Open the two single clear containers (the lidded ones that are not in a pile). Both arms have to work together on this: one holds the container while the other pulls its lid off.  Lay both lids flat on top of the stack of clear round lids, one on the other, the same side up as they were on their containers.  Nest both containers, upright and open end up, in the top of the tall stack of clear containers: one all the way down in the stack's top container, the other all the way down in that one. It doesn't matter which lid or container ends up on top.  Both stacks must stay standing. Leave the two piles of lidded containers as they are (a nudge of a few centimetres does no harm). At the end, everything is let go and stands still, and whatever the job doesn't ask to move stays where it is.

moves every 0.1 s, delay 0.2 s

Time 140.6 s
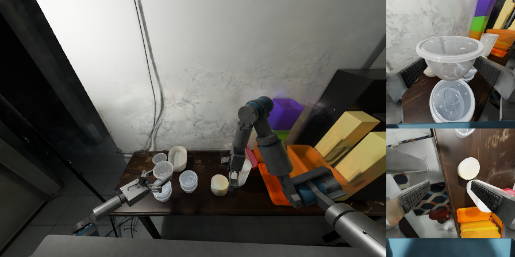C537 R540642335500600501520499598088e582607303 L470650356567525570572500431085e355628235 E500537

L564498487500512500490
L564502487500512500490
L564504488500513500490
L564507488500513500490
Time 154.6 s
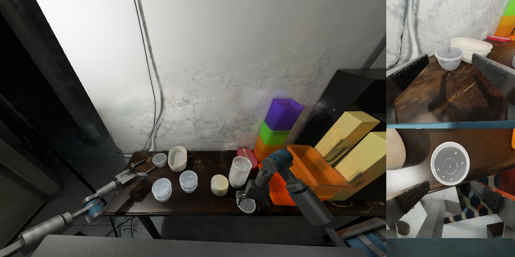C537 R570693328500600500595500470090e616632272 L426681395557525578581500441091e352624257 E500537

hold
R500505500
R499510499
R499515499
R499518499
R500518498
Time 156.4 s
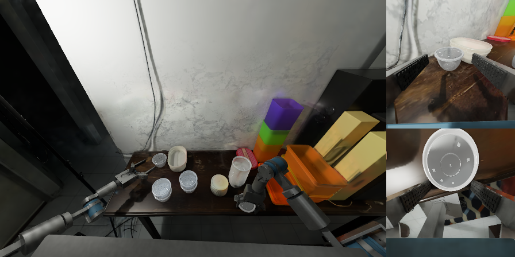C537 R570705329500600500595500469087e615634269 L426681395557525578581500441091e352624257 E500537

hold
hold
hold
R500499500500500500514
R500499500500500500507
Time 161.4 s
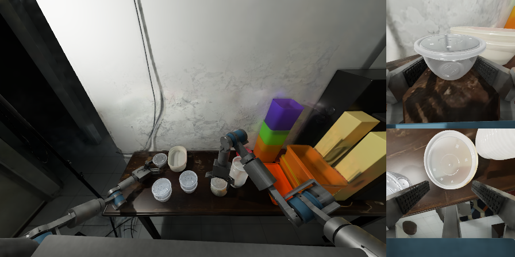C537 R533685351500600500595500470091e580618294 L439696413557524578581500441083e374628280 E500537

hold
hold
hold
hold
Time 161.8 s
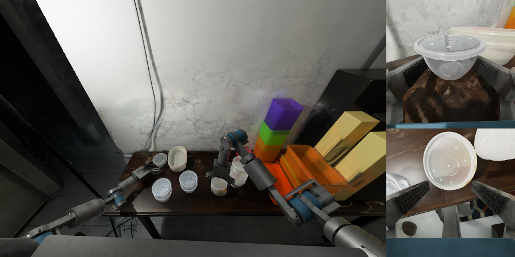C537 R534686352500600501595500470091e580618294 L439696413557524579581500441083e373628279 E500537

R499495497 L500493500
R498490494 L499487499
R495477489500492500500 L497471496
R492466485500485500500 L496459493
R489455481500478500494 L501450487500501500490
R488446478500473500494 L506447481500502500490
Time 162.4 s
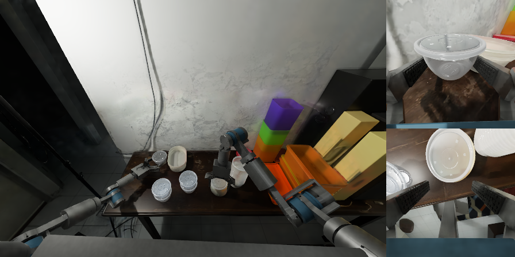C537 R532677346500600500598500480091e579616295 L440683412558523578580500441083e366626275 E500537

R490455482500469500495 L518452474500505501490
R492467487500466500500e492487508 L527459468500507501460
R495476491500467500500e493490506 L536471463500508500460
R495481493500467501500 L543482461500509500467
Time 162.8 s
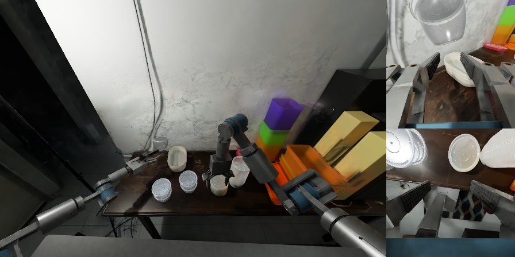C537 R527659339501600499596500528086e578610300 L446662402562523575577501436033e355622267 E500537

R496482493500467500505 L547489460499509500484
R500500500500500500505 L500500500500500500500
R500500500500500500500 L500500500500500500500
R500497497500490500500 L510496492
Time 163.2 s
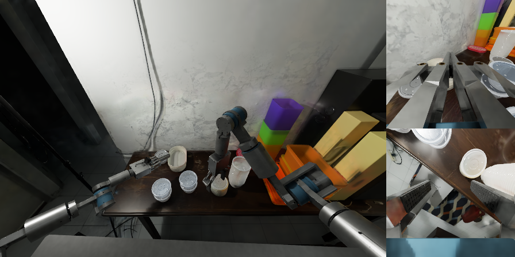C537 R525652337499600500581501558087e577607302 L459657390569523569570501429000e352621265 E500537

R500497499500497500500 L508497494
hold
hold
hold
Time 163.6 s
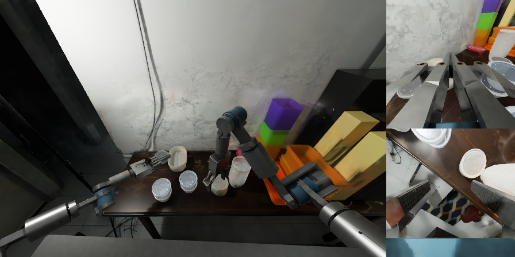C537 R525653336500600499578500562089e577607303 L461656389570523568570501428000e352621265 E500537

hold
R499498500500497500500 L494504502500499500540
R499497499500493500500 L487507505500498500540
R498493497500485500500 L472515511499496500540
R497490496500479500500 L460521516499494501540
R497487495500474500500e495494503 L451526520499493501540
R497485494500470500500e494493503 L446527522499492500540
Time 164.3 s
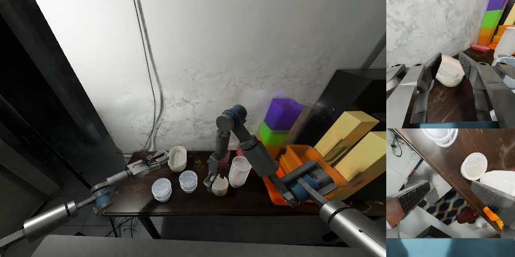C537 R524650335499600499564501577089e577605304 L450662394565525572574501432052e351620264 E500537

R496486494500473500500 L454530519499493500524
R497487495501477500500 L466533514499495501511
R498491497501485500500 L483526507
R499495499500491500500 L495518503
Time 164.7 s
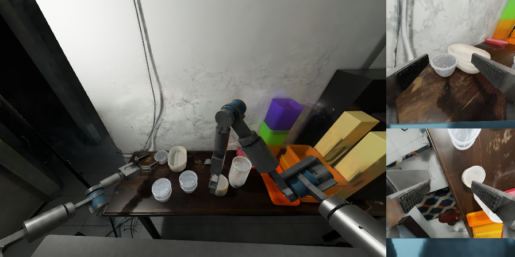C537 R523644333500600500528500596089e576602305 L430676402557527577580501440091e352621264 E500537

R500498500500496500500e494501497 L500509501
Re494503496 L500502500
hold
hold
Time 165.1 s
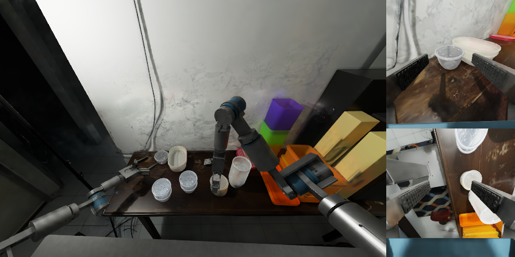C537 R523642333501600501521499598089e576600306 L428681402557527578580501441091e354622265 E500537

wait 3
L502505503
L504509506
L509517513501499499500
L512525519
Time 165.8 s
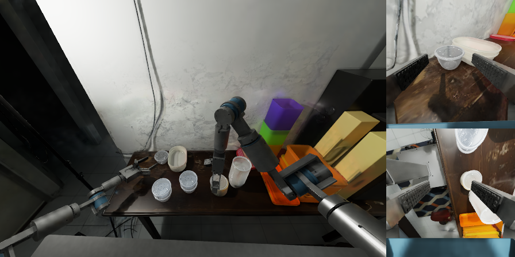C537 R523642333501600501521499598089e575601306 L429683404557527578581501441091e357624267 E500537

L514522520
L513515519
L512510518
L512507517
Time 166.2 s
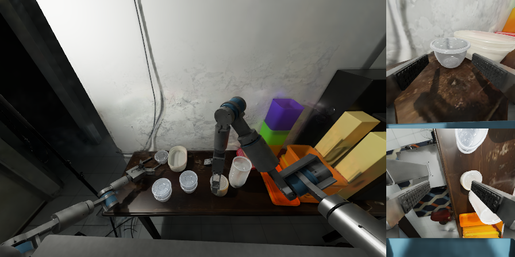C537 R523642333501600501521499598089e575601306 L434693411556526578581500442091e367626275 E500537

L512505517
L512504517
L511503514
L509502512
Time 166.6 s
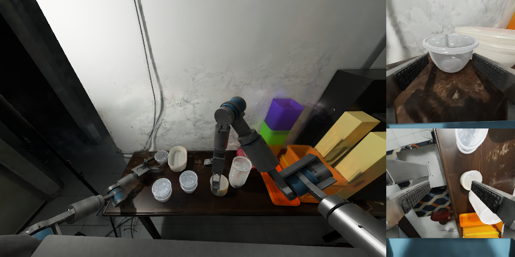C537 R523642333501600501521499598089e575601306 L438696417556526578581500442091e374626283 E500537

L505501507500500500460
L502499502500500500460
L500501500500500500460
L500500500500500500460
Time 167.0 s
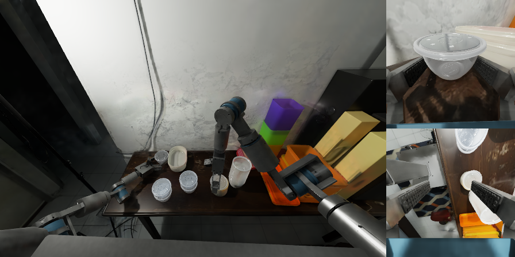C537 R523642333501600501521499598089e575601306 L441696420556526578581500441083e379625288 E500537

L500501500500500500460
hold
hold
hold
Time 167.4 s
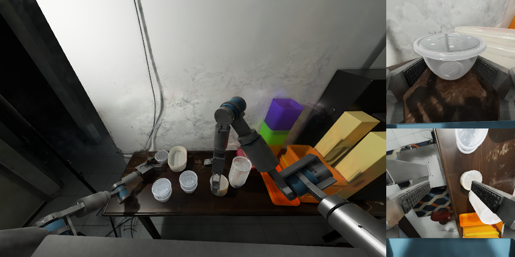C537 R523642333501600501521499598089e575601306 L441696420557526578581500441083e379625288 E500537

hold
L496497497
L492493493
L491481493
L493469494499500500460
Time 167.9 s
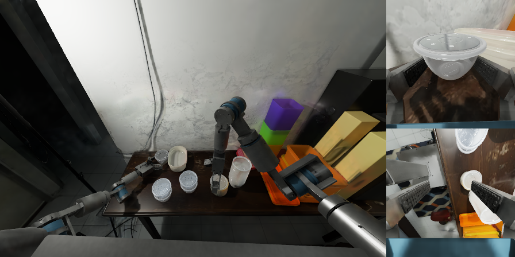C537 R523642333501600501521499598089e575601306 L441694420557525578581500441075e377625287 E500537

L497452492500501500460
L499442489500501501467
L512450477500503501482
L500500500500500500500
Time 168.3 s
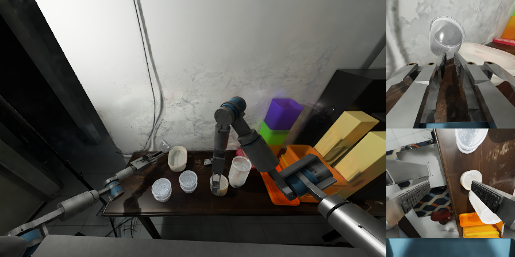C537 R523642333501600501521499598089e575601306 L440678417558525578580500440009e365623280 E500537

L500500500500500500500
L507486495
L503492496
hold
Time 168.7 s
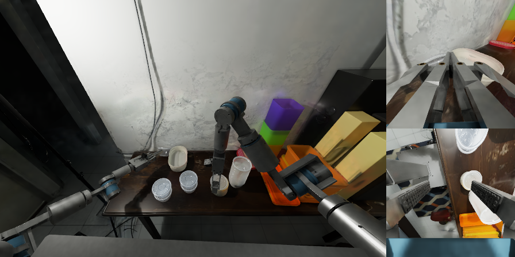C537 R523642333501600501521499598089e575601306 L442668414559524577579501439000e359621276 E500537

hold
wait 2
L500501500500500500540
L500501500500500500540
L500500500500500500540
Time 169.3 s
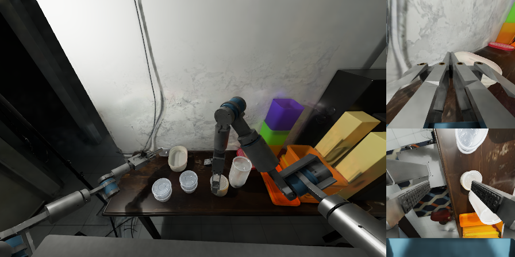C537 R523642333501600501521499598089e575601306 L442668414559525577579501439007e358621276 E500537

L500500500500500500540
L500500500500500500540
L500500500500500500540
L500500500500500500524
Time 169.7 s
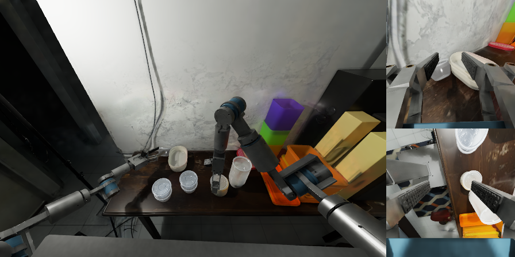C537 R523642333501600501521499598089e575601306 L442668414559525577579501439069e358621276 E500537

L500500500500500500511
hold
hold
hold
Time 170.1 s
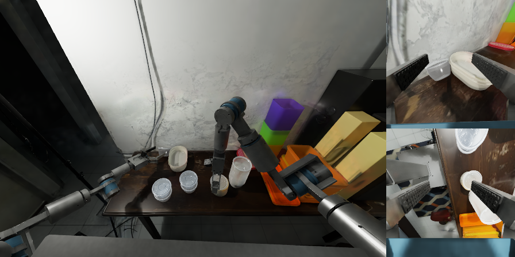C537 R523642333501600501521499598089e575601306 L442668414559525577579501439091e358621276 E500537

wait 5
L498502502497499500500
L497505503493498500500
L493512505486496500500
L489514509480495500500
L487515511477494501500
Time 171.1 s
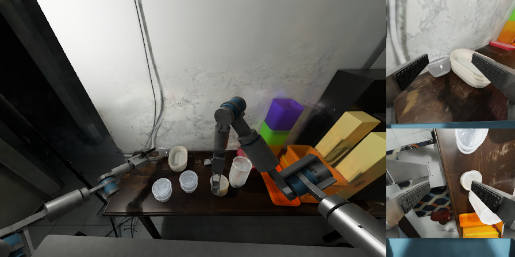C537 R523642333501600501521499598089e575601306 L440671414557532576581495441091e357617279 E500537

L485514513477493501500
L486512513478494501500
L486510514479494501500
L494511507479494497500e520488525
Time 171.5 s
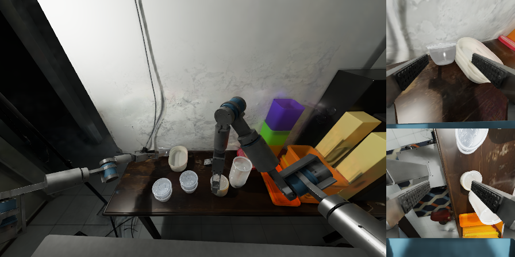C537 R523642333501600501521499598089e575601306 L434678420549557566586480454091e354597298 E500537

L502508502483496496500e519499517
L506500500492498496500
hold
hold
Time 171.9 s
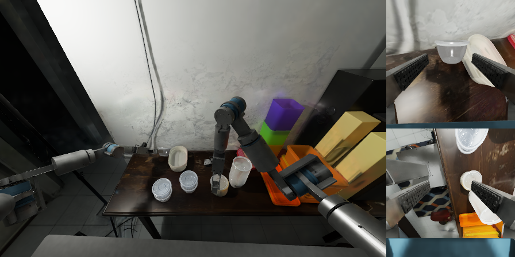C537 R523642333501600501521499598089e575601306 L433681422547569556588470463091e359591305 E500537

hold
hold
L503504504
L506508507
L510513510
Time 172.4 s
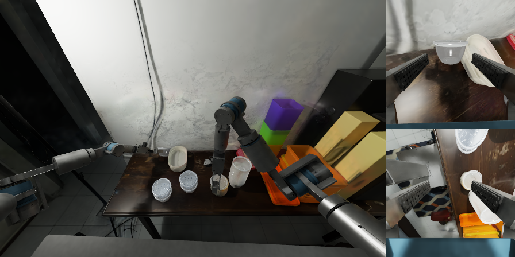C537 R523642333501600501521499598089e575601306 L433682422546570555588470464091e361592306 E500537

L512517513e528526503
L511514511e526526500
L508514506
L506510506
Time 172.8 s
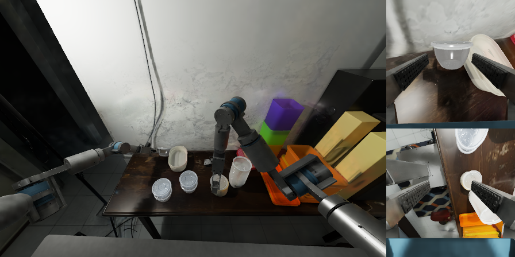C537 R523642333501600501521499598089e575601306 L437687427547569555588470463091e369598307 E500537

L505508507
L506507507
L505506506e515506503
L504506505e513505502
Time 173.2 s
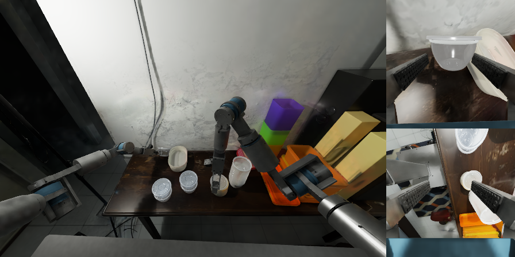C537 R523642333501600501521499598089e575601306 L439693429546570554588470464091e377602309 E500537

L504507505
L504506505
L505504505
L503502503501500500487
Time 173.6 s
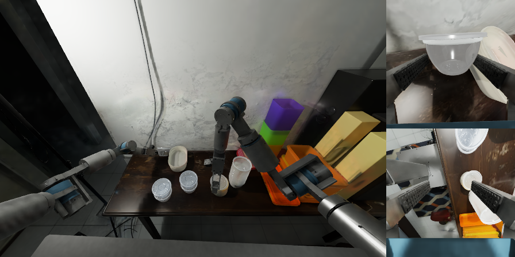C537 R523642333501600501521499598089e575601306 L440696430546570554588470464092e382603310 E500537

L502500501501500500487
L500501500500500500490
hold
hold
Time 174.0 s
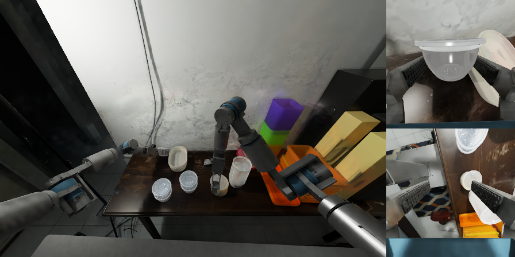C537 R523642333501600501521499598089e575601306 L442696432547569555588469463083e385603311 E500537

hold
L500500500500500500506
L498497497
L496494493
L493494490502501500500
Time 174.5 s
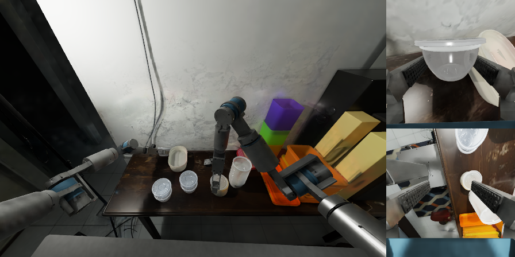C537 R523642333501600501521499598089e575601306 L442695432547569555588469464083e383603311 E500537

L492494488503502501500
L491496487509503501500
L490497487515506500500
L489501484516506500500
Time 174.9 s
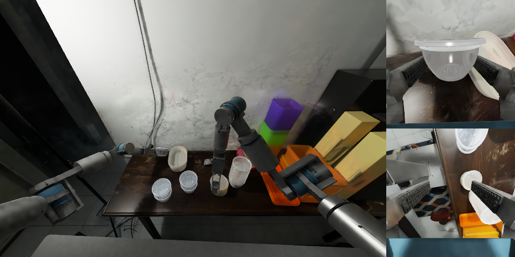C537 R523642333501600501521499598089e575601306 L439690429549564559587472459083e374606304 E500537

L490497486516505499500
L490498484516506499500
L491498485516506497500
L493498484516506497500
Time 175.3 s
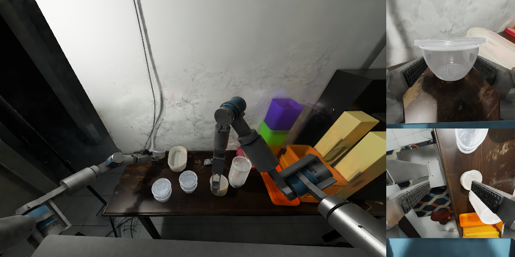C537 R523642333501600501521499598089e575601306 L434690423554551567582486445083e369616292 E500537

L494497485516505497500
L495497489512504497500
L498497493507503497500
L500498497503501498500
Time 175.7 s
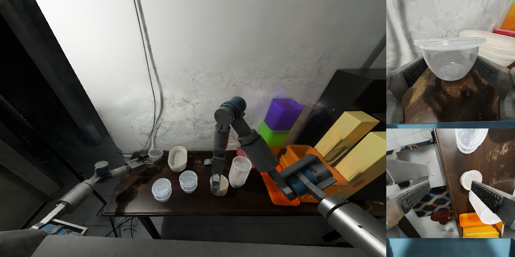C537 R523642333501600501521499598089e575601306 L431689417562532572576499435083e377627282 E500537

L500497500
hold
hold
hold
